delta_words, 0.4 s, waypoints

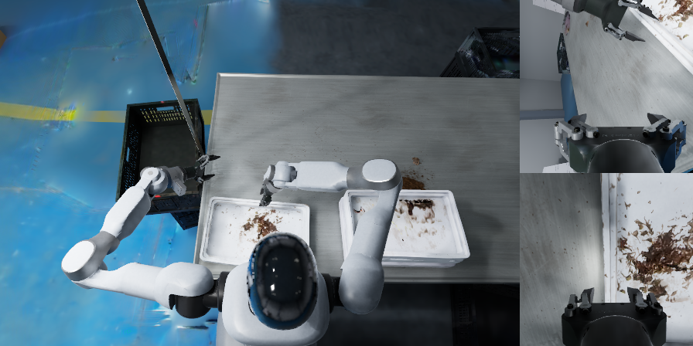R 9 1293 523, -28 96 3, -9 1 -100, 57. L -179 1165 628, 72 50 49, -32 86 -41, 101. Camera 1377, 0 89 45, 100 0 0

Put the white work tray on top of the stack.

R left 6 down 4 away 3 tipnear 1 tipright 1 open 1 L right 0 open 1
